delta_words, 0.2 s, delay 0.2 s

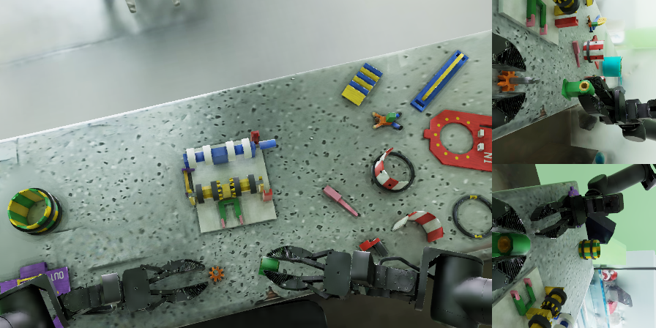R 51 922 95, -94 29 18, 20 6 98, 26. L -95 976 77, 94 25 21, 22 0 -98, 26. Camera 1018, 0 95 31, 100 0 0

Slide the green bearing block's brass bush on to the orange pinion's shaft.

R left 8 up 9 near 3 tipnear 8 cw 7 tipright 1 close 26 L left 53 up 26 away 12 tipnear 2 ccw 2 tipleft 6 open 1
